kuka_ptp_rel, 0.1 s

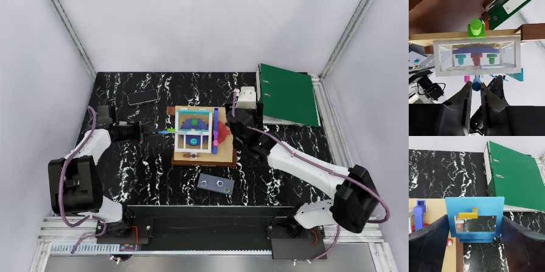R joints 46 78 56 -1 53 10, 348 -125 255, 96 -14 -23, -11 -98 15, 66. L joints 7 85 49 -25 50 -79, 318 191 163, 40 -73 -55, 79 -2 61, 12. Camera -178 10 968, 51 1 -86, 0 -100 -1

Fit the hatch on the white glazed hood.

R: PTP_REL {A1 1.74, A2 0.81, A3 -0.20, A4 2.74, A5 1.18, A6 -1.43}
R: GRIP(23.9)
L: GRIP(0.0)
